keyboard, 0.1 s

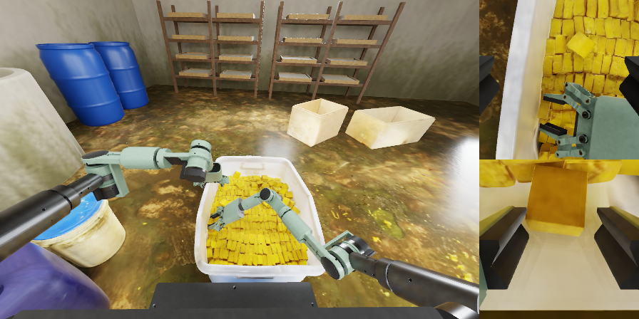R -123 750 457, -74 67 3, -4 0 -100, 44. L -112 553 521, -3 91 42, 100 -1 9, 74. Base. Camera 1027, 1 61 79, 100 -2 0

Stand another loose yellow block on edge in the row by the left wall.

R> d2 r8 w3 i2 q1 z10 L> z2
